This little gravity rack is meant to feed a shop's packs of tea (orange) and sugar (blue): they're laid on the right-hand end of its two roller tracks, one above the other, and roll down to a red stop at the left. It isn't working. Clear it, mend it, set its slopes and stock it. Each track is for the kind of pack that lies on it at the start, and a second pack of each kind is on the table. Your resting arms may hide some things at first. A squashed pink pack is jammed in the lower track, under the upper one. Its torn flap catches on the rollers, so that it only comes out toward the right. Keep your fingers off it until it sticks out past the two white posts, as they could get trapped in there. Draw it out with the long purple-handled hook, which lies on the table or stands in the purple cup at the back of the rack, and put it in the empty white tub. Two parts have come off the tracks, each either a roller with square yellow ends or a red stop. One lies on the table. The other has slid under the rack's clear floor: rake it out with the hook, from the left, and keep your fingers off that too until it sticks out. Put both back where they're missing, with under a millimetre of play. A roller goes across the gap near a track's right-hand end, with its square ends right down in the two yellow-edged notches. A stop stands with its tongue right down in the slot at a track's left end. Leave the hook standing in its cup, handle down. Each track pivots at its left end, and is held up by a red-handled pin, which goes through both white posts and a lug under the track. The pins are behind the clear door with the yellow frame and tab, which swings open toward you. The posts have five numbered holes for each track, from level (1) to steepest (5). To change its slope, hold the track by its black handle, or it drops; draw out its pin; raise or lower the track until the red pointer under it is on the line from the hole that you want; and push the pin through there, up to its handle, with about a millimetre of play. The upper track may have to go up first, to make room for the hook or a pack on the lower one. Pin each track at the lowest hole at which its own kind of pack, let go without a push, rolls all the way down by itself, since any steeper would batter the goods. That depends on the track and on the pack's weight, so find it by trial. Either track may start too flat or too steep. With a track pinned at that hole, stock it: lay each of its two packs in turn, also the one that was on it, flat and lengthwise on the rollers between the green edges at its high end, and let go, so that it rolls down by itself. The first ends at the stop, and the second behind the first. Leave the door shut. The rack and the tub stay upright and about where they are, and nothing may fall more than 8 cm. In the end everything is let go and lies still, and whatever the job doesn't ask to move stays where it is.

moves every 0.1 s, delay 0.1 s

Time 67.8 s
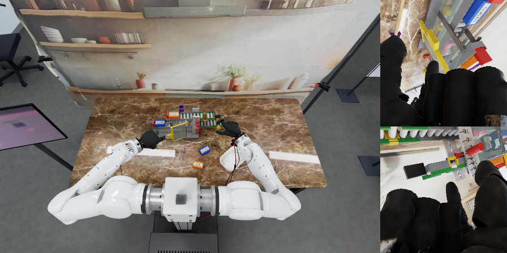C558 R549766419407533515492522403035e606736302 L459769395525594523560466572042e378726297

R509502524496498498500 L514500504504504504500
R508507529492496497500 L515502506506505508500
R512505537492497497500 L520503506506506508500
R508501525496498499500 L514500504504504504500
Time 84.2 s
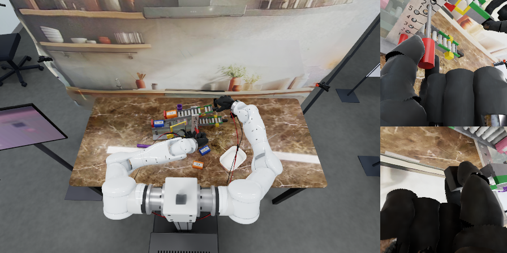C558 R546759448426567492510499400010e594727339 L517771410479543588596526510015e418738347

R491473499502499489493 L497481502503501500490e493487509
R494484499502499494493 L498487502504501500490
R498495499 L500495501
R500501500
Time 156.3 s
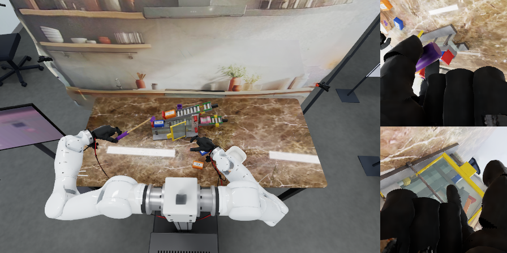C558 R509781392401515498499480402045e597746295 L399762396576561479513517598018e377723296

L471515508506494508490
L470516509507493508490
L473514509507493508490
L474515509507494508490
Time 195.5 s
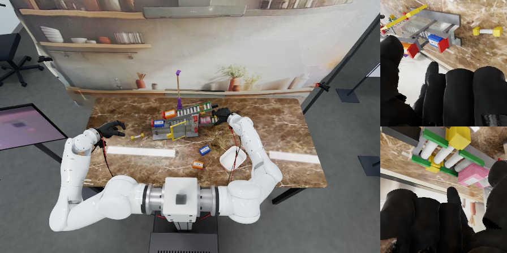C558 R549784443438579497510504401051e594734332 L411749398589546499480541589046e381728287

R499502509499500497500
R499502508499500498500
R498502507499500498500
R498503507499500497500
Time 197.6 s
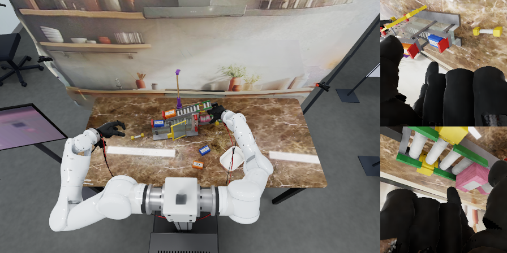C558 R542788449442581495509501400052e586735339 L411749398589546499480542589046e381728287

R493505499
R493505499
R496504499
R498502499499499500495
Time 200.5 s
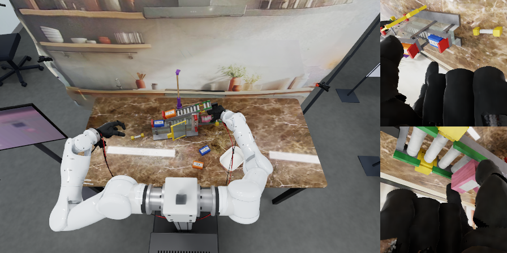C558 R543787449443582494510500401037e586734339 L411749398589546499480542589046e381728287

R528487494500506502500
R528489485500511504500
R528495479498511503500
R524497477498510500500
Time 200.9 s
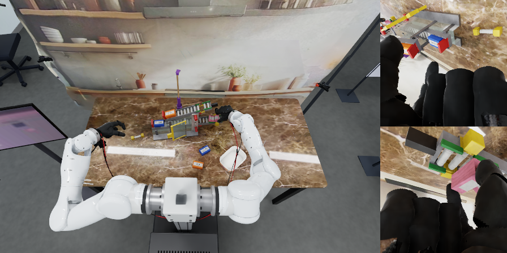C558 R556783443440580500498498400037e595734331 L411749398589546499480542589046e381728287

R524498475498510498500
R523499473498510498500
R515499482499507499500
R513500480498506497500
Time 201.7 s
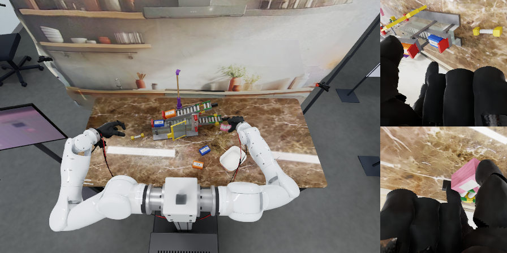C558 R572783424450586509472494404037e609731311 L411749398589546499480542589046e381728287

R513501472499509494500
R514502467498509493500
R507501479499504496500
R505501479500505496500
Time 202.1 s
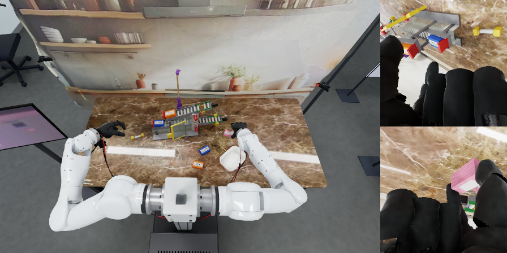C558 R576784413459590512461494408037e613727304 L411749398589546499480542589046e381728287

R508502471500509494500
R507504464499510494500
R503503477499506497500
R501502477500506498500
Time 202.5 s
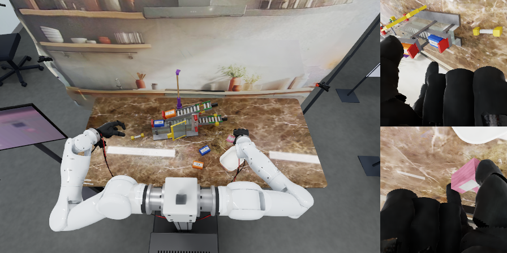C558 R579785402467593515450496414037e616724298 L411749398589546499480542589046e381728287

R504502470501509496500
R502505463500510496500
R499504474499506498500
R496505474499506500500
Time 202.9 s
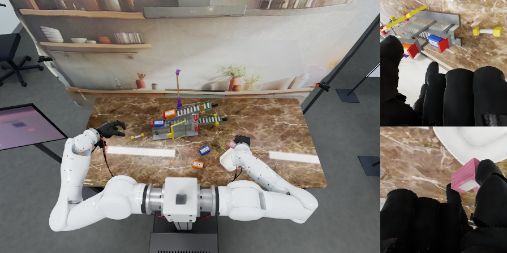C558 R580786391474594520439499421037e617722294 L411749398589546499480542589046e381728287

R498504469501510500500e497507482
R495507462500511501500e493514475
R495505475500508502500
R497514488500504501500
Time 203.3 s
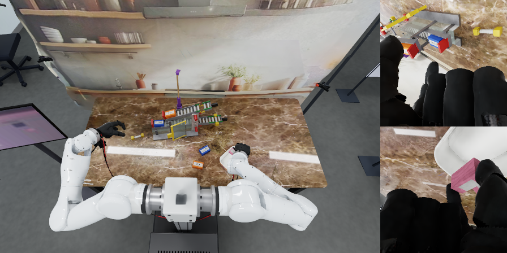C558 R579788379477594524428500430037e615725288 L411749398589546499480542589046e381728287

R499520495
R499524493499502501500e483523481
R500515495e483521480
R502513497
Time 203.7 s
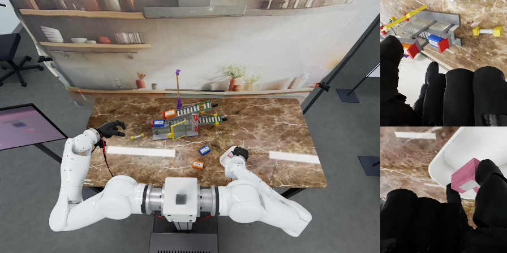C558 R578795377477594525427500432037e611731283 L411749398589546499480542589046e381728287

R502512500
R501511500
R500510499e483516485
R500509500e480518482
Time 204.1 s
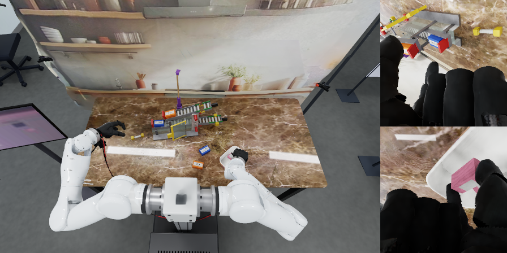C558 R578799377477594525428501431037e607735280 L411749398589546499480542589046e381728287

R502509499
R502507500
R501507500e485511489
R500505500e486510490
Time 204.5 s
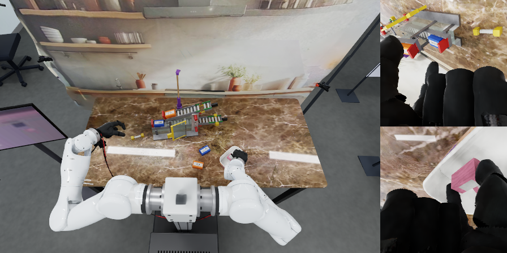C558 R578802377477594525427501431037e602739276 L411749398589546499480542589046e381728287

R502503499
R502500501
hold
R500500500500500500521
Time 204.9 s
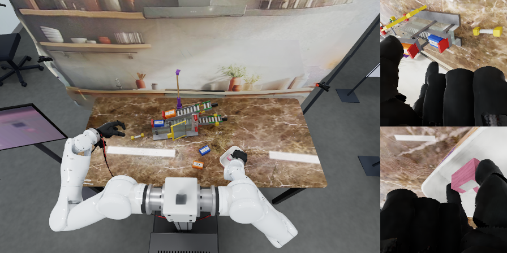C558 R578803377477594525427500432037e599741274 L411749398589546499480542589046e381728287

R500500500500500500521
R500500500501500500510
hold
hold
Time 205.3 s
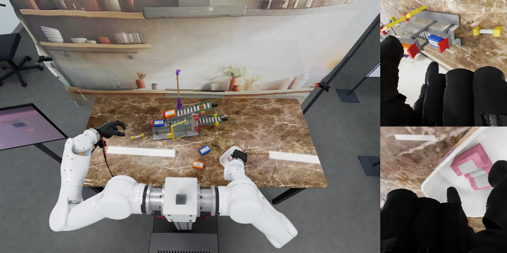C558 R578803377477594525427500432052e599741274 L411749398589546499480542589046e381728287

hold
hold
R501482501
R501465500
R500454503
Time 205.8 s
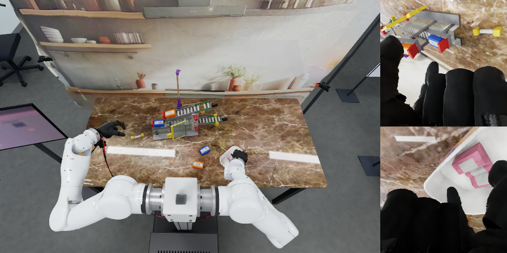C558 R578799376477594525426499432052e600740274 L411749398589546499480542589046e381728287

R499455502e500499496
R499472502e493505494
R500491501
hold
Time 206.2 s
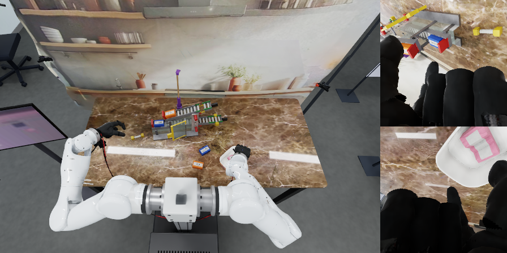C558 R579785377477594526427501432052e602738273 L411749398589546499480542589046e380728287

hold
hold
R504490504500498507500 L500506504504505505506
R509480508500496515500 L500513508508511510506
R518470512502497516500 L500515510509512511508
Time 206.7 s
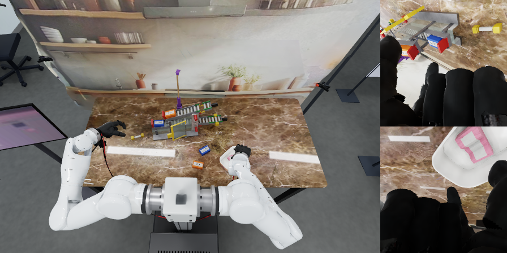C558 R578782378464590523430491429052e602737271 L411751400585552495484534593051e380727289

R519470512502497516500 L500515511509512511506
R518471512502497516500 L500515511509512511508
R520473512502498516500 L500515511509512511506
R519473512502498517500 L501514510509512511507
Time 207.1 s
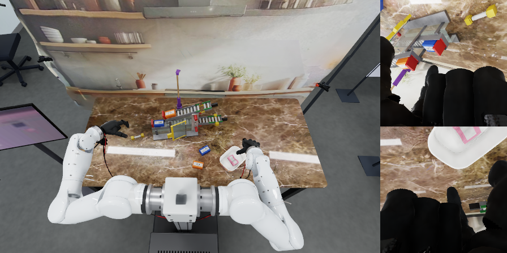C558 R584772382441577522439475425052e601737269 L412758404574566489497519598060e378725294

R519472513502498517500 L501514510509512512506
R518473514502498516496 L500514511509512512508
R517473513502497517500 L500513511509512511506
R516475512501497516500 L500513511510512510507
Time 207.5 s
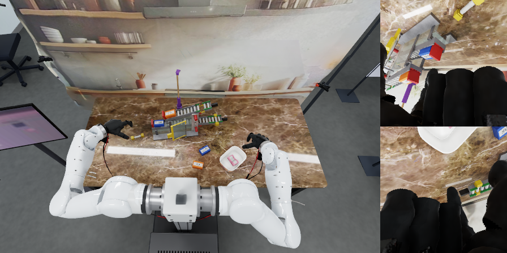C558 R589761386421558520452462421051e601739273 L412764408559580487513506599069e379726300

R517476512501498514500 L501513511510512510505
R513480510501498512500 L502514511509511510507
R511483509501498511500 L502513511510511510506
R508486507501498509500 L502513511510512511507
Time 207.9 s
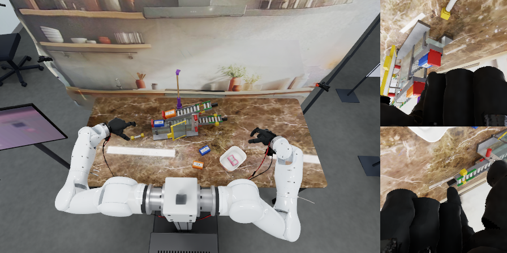C558 R593753389411541517464455418051e603739279 L412771412543590491531494595077e380728305

R508488506501499507500 L502513511509512510505e500498514
R505492504500499505500 L502513511509512510507e497493514
R504494504500499503500 L500515509509512512506
R502496502 L501514510509512511507
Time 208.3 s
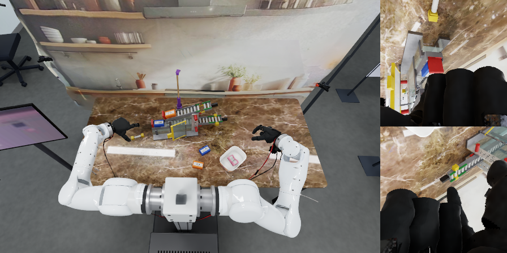C558 R596749391407534516469453417051e604739283 L412777416526596499549488586086e381729310

L502513510509512510506e498493514
L502513511509512510506e496489514
L499515510509512512500
L500514510509512511500
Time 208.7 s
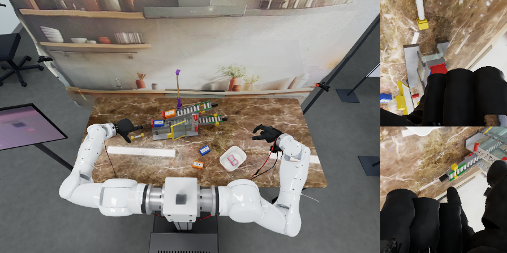C558 R596749391407534516469453417051e604739283 L413783420512599510566485574094e382727316

L501514510509512511500
L502514511509512511500
L502514510509512511500
L502514510510512511500
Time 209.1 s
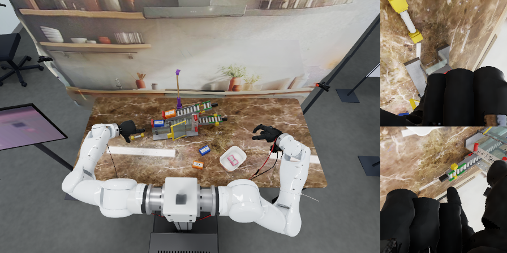C558 R596749391407534516469453417051e604739283 L413789424498597523580488558094e383727320

L501514510510512511500
L501508506505507506500
L501507506504506505500
L500509507506507507500
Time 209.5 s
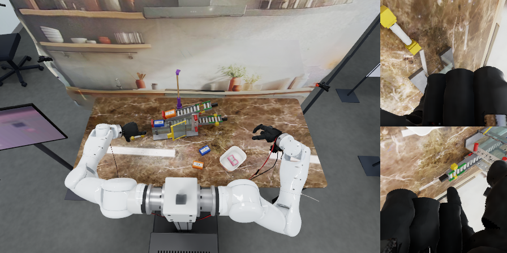C558 R596749391407534516469453417051e604739283 L413793427491593534588492546094e385727324

L502509506505507506500
L501505503503504503500
L501503503503503503500
L500505503503505504500
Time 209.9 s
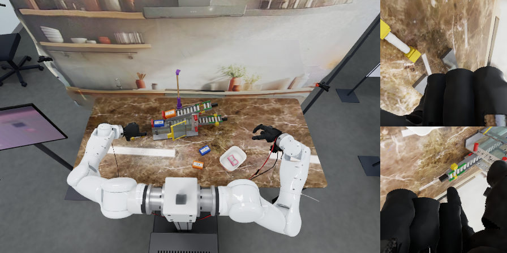C558 R596749391407534516469453417051e604739283 L414796428487590541592495539094e386728326

L501506504503505504500
L500506505504505505500
L501506504504505505500
L501504502502503502500
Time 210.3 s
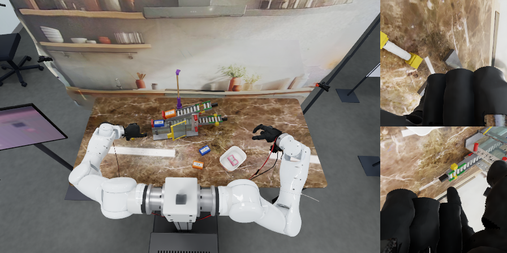C558 R596749391407534516469453417051e604739283 L414799430485587547595500532094e387728327

hold
hold
hold
hold
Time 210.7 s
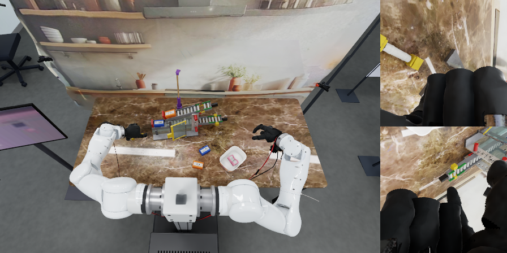C558 R596749391407534516469453417050e604739283 L414799430485587547595499531094e388729328

L500507503
L499514505
L498516506
L498513505
L498510504
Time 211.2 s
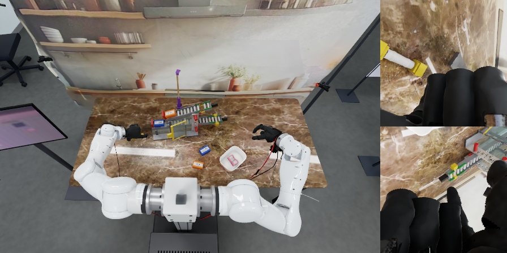C558 R596749391407534516469453417050e604739283 L413805432485587548595499531094e391730331

L499505502
L499504502
L499505503
L499507503
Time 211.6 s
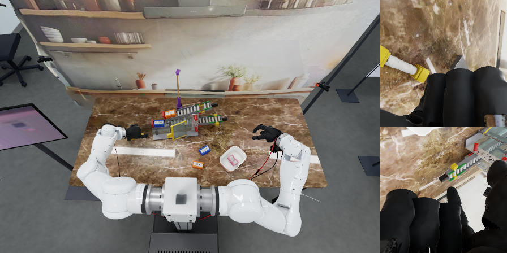C558 R596749391407534516469453417050e604739283 L413807433485587547595499531094e393731333

L499507503
L499507502
L500504501
L499504500500500501495
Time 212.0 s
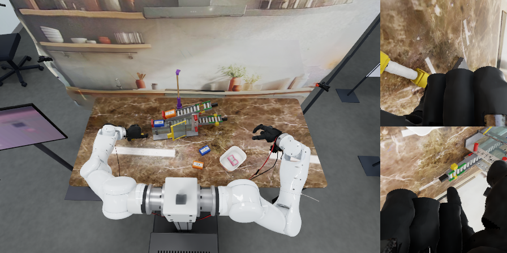C558 R596749391407534516469453417050e604739283 L413808434486587548595499531095e396732335

L499504499500500501495
L499504499500500501489
L499504499500499501489
L499504499500499501489
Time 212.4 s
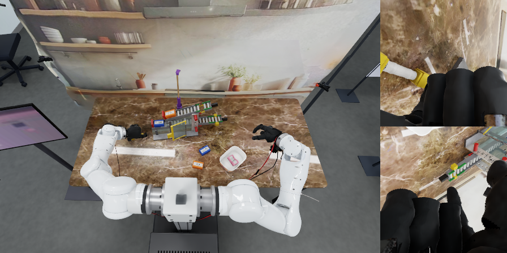C558 R596749391407534516469453417050e604739283 L413808434486587548595499530089e396732336

L499504499500500501489
L498503499499499501489
L498503499499499501495
L498503498500500501495
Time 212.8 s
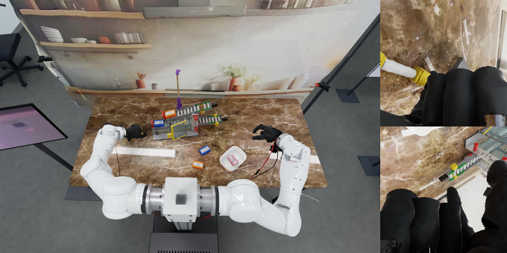C558 R596749391407534516469453417050e604739283 L413808435485587548595499531087e396732335

L499503498500500501495
L499503497499500501505
L499503497
L499503497
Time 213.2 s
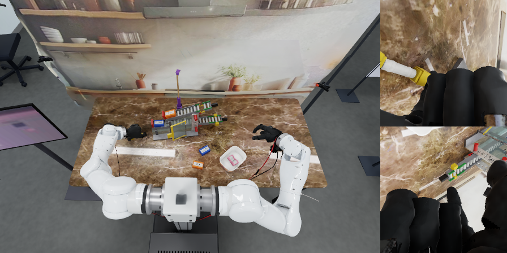C558 R596749391407534516469453417050e604739283 L413808435485586548595499531087e395731335

L498503497
L498503497
L499503497
L499503497
L498503497
L498503497
L498503497
L498503497
L498503497
L499489497
L499475496499499500500
L508460490500495494500
L516454480499491489500
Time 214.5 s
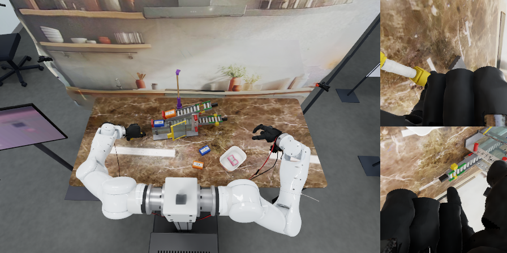C558 R596749391407534516469453417050e604739283 L413802433485588546594499533087e391730331

L522455474498490489500
L525456474497489490500
L530456478497489490500
L532456481497488491500
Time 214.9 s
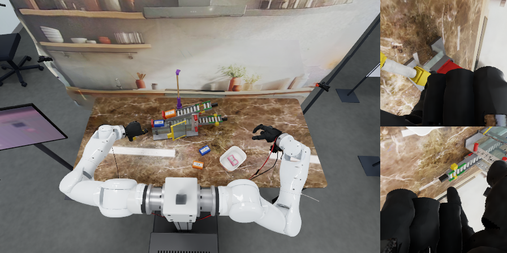C558 R596749391407534516469453417050e604739283 L423782423492592538584486552087e381725316

L535456486497488492500
L538456489497488493500
L541458495496487493500
L545459499496486493500
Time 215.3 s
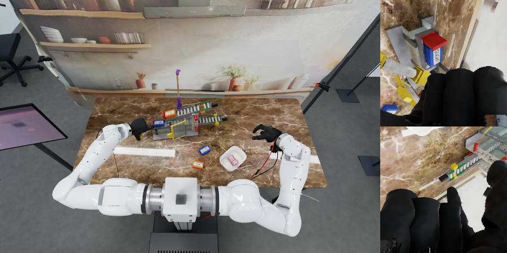C558 R596749391407534516469453417050e604739283 L436766418494595529569483570087e380726312

L549461505497486494500
L550461510498486494500
L546468511499488495500
L541475512499490496500
